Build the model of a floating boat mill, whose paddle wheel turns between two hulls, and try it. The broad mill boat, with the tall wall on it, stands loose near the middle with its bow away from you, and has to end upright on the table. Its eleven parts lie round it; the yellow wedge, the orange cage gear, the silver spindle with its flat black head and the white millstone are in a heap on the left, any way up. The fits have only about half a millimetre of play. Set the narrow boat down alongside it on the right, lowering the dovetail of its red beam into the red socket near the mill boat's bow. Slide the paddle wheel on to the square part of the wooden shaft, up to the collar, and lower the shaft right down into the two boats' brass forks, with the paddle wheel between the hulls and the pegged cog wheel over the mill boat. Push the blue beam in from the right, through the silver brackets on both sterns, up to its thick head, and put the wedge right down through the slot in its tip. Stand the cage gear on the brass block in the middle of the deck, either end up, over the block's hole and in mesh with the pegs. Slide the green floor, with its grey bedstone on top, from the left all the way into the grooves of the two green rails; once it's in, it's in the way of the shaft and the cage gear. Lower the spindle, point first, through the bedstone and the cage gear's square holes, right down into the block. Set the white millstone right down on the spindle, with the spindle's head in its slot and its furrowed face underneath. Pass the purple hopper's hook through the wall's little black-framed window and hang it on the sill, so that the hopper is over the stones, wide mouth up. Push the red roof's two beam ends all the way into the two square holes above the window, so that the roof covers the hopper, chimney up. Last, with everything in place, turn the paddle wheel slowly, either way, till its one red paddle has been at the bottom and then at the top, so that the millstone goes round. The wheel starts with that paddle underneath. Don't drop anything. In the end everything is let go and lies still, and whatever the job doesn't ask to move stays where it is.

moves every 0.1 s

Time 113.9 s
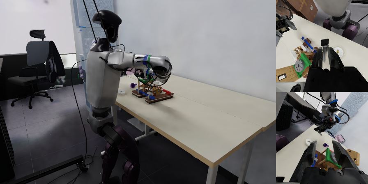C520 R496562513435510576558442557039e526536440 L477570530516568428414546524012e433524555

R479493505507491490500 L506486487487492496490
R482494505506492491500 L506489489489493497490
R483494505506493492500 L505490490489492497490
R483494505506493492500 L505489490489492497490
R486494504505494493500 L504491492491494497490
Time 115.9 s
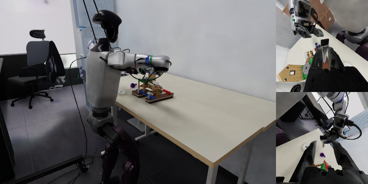C520 R484558516424515564532423556039e528536447 L480561523536544418417555493012e427525554

hold
R495501506
R490502510499499500500
R490503509
R492503507
R493503507
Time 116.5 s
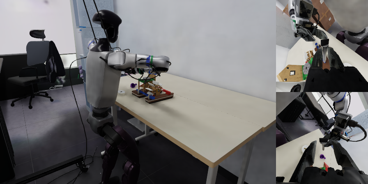C520 R480558519424515563531424557039e528537450 L480561523536544418417556493012e427525554

R492502506
R494502505
R494502504
R494503504
R493503504
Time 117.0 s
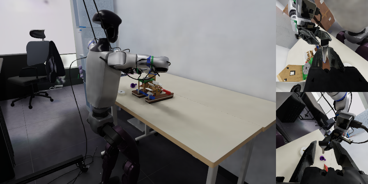C520 R477559522424515563532424557039e528538453 L480561523536544418417556493012e427525554

R494503504
R496502502
R498501501
R499501500500500499475
R499501499500500499475
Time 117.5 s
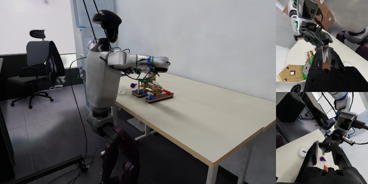C520 R476559523424516563531424557026e528538454 L480561523536544418417556493012e427525554

R499501499500500500487
R500500499500500500489
R500500500500500500489
R500500500500500500489
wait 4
L500500500500500500520
L500500500500500500520
